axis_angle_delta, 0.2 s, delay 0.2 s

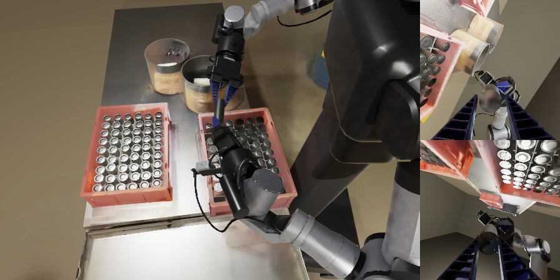R 321 -84 261, 12 90 -41, -95 0 -30, 29. L 321 -5 263, 42 -88 -25, 50 -1 87, 44. Camera 296 468 860, 6 -57 -82, -99 -10 0

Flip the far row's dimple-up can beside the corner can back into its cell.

right position: 0.0 -0.8 0.1; rotation: -0.53 -0.70 0.47 0.2; gripper: 0.0
left position: 0.0 1.2 0.0; rotation: 0.90 -0.07 -0.43 0.2; gripper: 4.5
